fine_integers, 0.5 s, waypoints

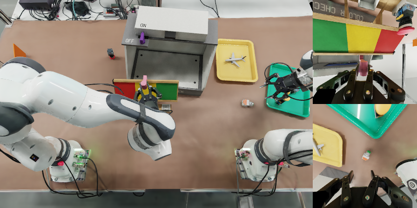R 302 -568 160, -4 51 -86, -96 -27 -12, 60. L 284 83 297, 96 22 -19, -23 97 -3, 28. Camera -88 16 1042, 35 1 -94, 0 -100 -1
30231,-56761,16021,-21700,15852,4843,5958,28358,8300,29665,-2233,17480,1472,2822

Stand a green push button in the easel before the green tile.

28846,-60425,10317,-17810,19655,5419,5974,31379,-308,30639,-1408,17668,1075,0
